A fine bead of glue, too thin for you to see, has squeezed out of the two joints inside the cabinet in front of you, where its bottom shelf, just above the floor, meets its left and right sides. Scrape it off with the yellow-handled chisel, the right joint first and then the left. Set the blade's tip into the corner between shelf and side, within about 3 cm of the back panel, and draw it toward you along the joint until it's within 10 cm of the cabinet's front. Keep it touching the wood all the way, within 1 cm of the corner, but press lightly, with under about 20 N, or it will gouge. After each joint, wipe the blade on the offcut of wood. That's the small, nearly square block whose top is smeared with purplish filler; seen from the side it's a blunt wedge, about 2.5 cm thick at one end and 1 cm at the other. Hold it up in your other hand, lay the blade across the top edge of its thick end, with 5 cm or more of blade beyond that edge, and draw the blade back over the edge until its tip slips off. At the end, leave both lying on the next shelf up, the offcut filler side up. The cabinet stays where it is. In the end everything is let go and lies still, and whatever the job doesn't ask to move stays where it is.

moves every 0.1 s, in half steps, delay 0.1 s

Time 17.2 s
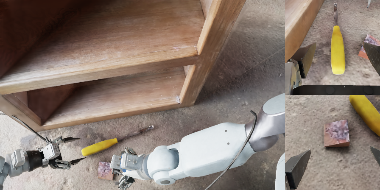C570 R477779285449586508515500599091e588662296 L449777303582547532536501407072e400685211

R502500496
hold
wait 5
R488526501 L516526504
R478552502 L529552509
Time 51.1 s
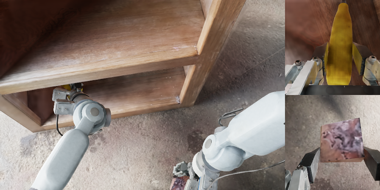C570 R534767274475596486406480528061e596618308 L432769361460569560519442579034e428697234

L522482462498494496490e522510462
L526486460499494492490
L522484462501496494490
L522482462501496494490
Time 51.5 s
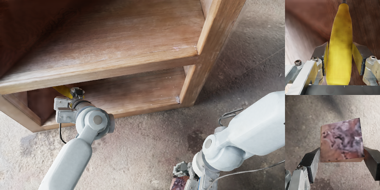C570 R534767274475596486406480528061e596618308 L435767352459571557513443581034e430699227

L522482462501496494490e518506460
L522482462501496494490e526508458
L522484460499494492490
L522482462499494492490
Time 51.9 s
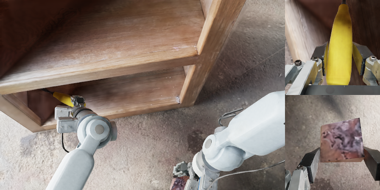C570 R534767274475596486406480528061e596618308 L437765343459573554508444582034e432699219

L522480464501494494490
L520482462501494494490e524502460
L522484462501496494490e528502457
L516488477
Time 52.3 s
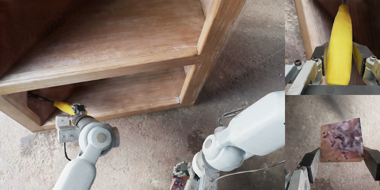C570 R534767274475596486406480528061e596618308 L439763334459576551501445583035e435700213

L514486483500498496490
L514486481503496494490
L516486479503496494490
L513490489
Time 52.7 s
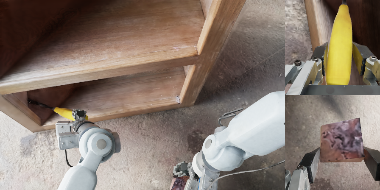C570 R534767274475596486406480528061e596618308 L440761330459577550498445583035e436699208

L513490493e519500486
L511490491502500498490e522500484
L513490489500500496490
L511490493
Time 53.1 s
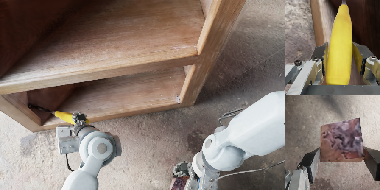C570 R534767274475596486406480528061e596618308 L441760326460578549495445584034e439699205

L513490491500498496490
L513492489
L511492495
L510494501
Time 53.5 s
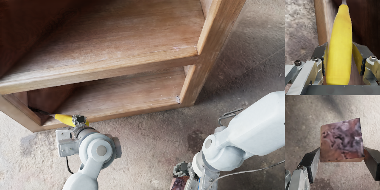C570 R534767274475596486406480528061e596618308 L442760324460578548493446584034e439699203

L510494505
L510494505
L510494505
L510494505
L508496505
L508496505
L506496505
L504496504
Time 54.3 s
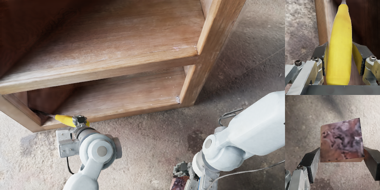C570 R534767274475596486406480528061e596618308 L442759323460579547493446584034e439699203

L502498504
L502498504
hold
hold
L520484496
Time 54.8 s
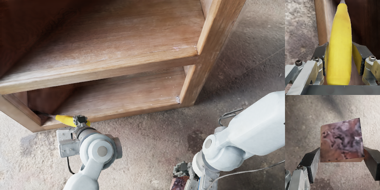C570 R534767274475596486406480528061e596618308 L443759324461578548493446584033e440699203

L543470492
L565450494502502500490
L570434501504504502490e552504501
L545452508505520507490e515500491
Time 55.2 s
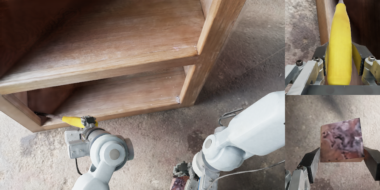C570 R534767274475596486406480528061e596618308 L452753322460578548495446584032e443699203

L517480508503532512490
L488498503502534518490
L491498507504536517490
L488500503504536517490
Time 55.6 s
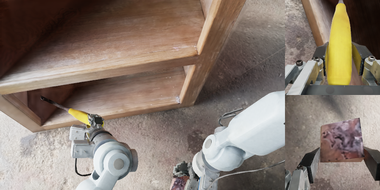C570 R534767274475596486406480528061e596618308 L456749323465574558518445581032e439698200

L490500503504536517490
L492498501506534519490
L494496501506534519490e429474491
L500496498508534519490e431472491
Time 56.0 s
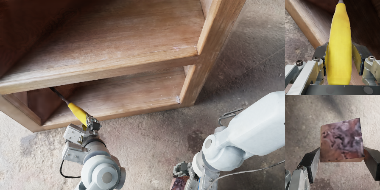C570 R534767274475596486406480528061e596618308 L454749324473568568545446572032e424694197

L500492500510534519490
L504496496508534519490
L500494496508534519490
L500494496510534519490
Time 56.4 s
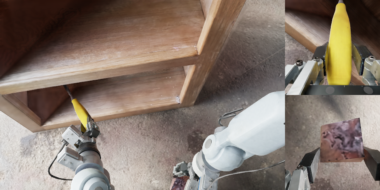C570 R534767274475596486406480528061e596618308 L454749323482560578568450554032e411688195

L500494498510534519490
L502498496508534519490
L500496496508534521490e458466498
L500498496508534521490e460468498
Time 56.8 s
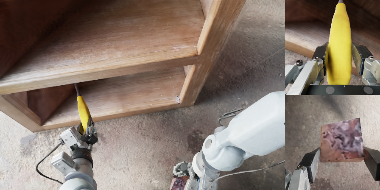C570 R534767274475596486406480528061e596618308 L455748323495553584585458532032e400680195

L498498498510532519490
L496498498510532519490
L498498498508534519490
L498496500510534521490
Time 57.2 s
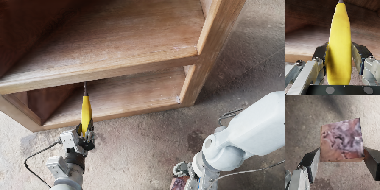C570 R534767274475596486406480528061e596618308 L456747321510548587595469507032e391673196

L498494502510532521490
L500498498508532519490
L498496500510534519490
L498496500510534519490
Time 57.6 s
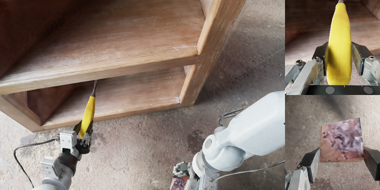C570 R534767274475596486406480528061e596618308 L457747321525545586597482481032e384666200

L498496500510534519490
L498496500510532521490
L496498502510532521490
L500496500508534519490
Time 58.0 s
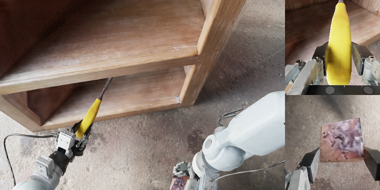C570 R534767274475596486406480528061e596618308 L458747320539544581590498457032e379660204

L496496502510532519490
L496494502510532519490e489482511
L498494498510534519490
L494492499510532519490
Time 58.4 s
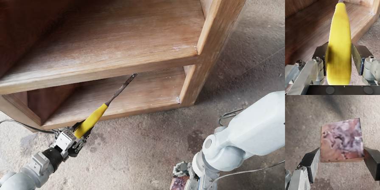C570 R534767274475596486406480528061e596618308 L458747318551545573578510439032e376656207

L496490498510532519490
L499486488510534519490
L498482484508534517490
L498480478508534517490
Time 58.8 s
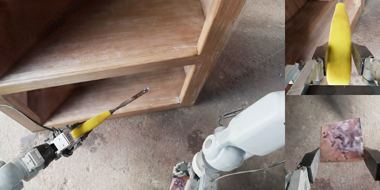C570 R534767274475596486406480528061e596618308 L458745315563549560556526421032e373651210

L500476476508534517490
L503474468508534517490
L503470464508534517490
L504468458508536517490
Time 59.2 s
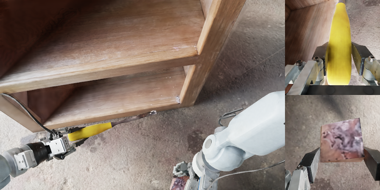C570 R534767274475596486406480528061e596618308 L458742308569555546531536412032e369644212

L504466458508536517490
L504466456506534517490
L505464452506534517490
L505464452508536517490
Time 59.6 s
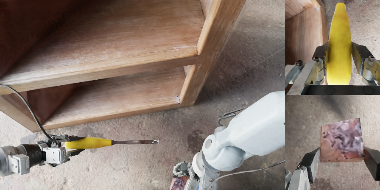C570 R534767274475596486406480528061e596618308 L457737300571562533506541409032e367636213

L505464452508536517490
L507464452507536515490
L509466451507536515490
L533490467505524511490
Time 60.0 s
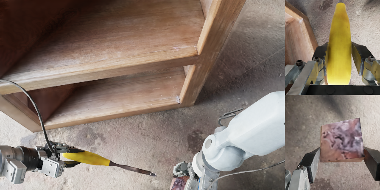C570 R534767274475596486406480528061e596618308 L458732289569570517477543413032e365628212

L560510482504512504490
L564516486502506500490
L559522488
L561528492
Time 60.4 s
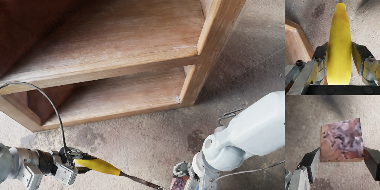C570 R534767274475596486406480528061e596618308 L466733284567573511465544417032e366633213

L559526490
L557526491e524564500
L561530492e528570499
L557526493
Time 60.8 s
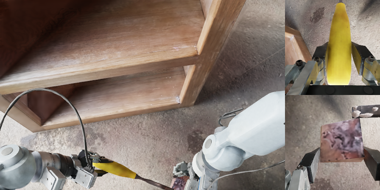C570 R534767274475596486406480528061e596618308 L478739282567574511464544418032e370646215

L547524494
L539522496
L535520495
L526516499
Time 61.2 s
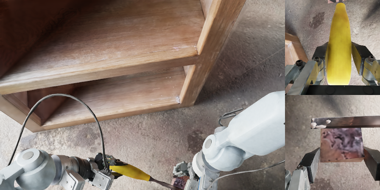C570 R534767274475596486406480528062e596618308 L489744281567573511465544418032e375657216

L520514500
L512508501
L502508504
L497510510
